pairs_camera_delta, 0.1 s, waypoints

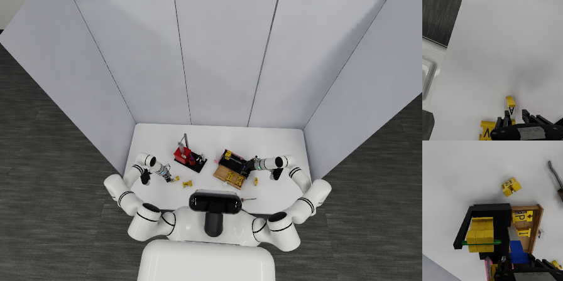R 193 157 1404, -46 18 87, -50 76 -42, 36. L -250 226 1463, 19 41 89, -39 -81 45, 28. Camera 1458, 0 -48 -88

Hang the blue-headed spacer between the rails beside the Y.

R: position x=+16 y=-31 z=+15 rotation rx=+0.0 ry=-0.2 rz=+0.1 grip=-11 | L: rotation rx=+0.2 ry=+0.6 rz=-0.2
